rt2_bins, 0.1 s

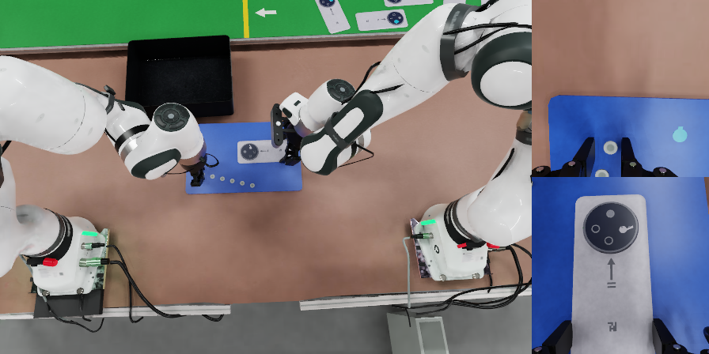R 257 -75 9, 0 34 -94, 100 1 1, 73. L 187 172 22, 0 1 -100, 100 2 0, 27. Camera -158 -8 1029, 31 -1 -95, -4 -100 0

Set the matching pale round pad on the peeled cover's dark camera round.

0 128 128 128 128 128 128 84 128 128 127 128 128 128 180
